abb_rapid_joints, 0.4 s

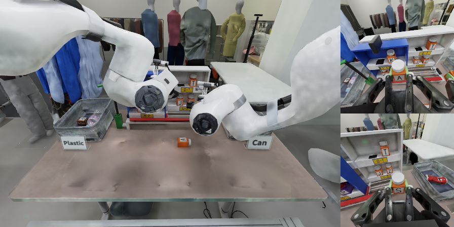R joints 9 -2 25 -134 -105 135 134, 577 -159 198, 92 -20 -34, -22 -98 0, 39. L joints -58 -3 18 -125 99 141 -114, 575 58 274, 94 2 -35, 2 -100 -1, 39. Camera -58 15 561, 83 -3 -55, -2 -100 2
T_ROB_R: MoveAbsJ [9.3,-2.1,25.0,-134.4,-104.5,135.4,134.0], vmax, fine, tool0;
T_ROB_R: g_MoveTo 39.0;
T_ROB_L: MoveAbsJ [-58.2,-3.4,18.2,-125.3,98.9,141.4,-114.5], vmax, fine, tool0;
T_ROB_L: g_MoveTo 38.9;

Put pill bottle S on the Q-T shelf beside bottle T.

T_ROB_R: MoveAbsJ [10.6,-3.3,26.0,-130.1,-99.8,138.1,126.9], vmax, fine, tool0;
T_ROB_R: g_MoveTo 0.0;
T_ROB_L: MoveAbsJ [-55.2,-10.4,21.1,-131.8,105.2,144.9,-115.7], vmax, fine, tool0;
T_ROB_L: g_MoveTo 0.0;
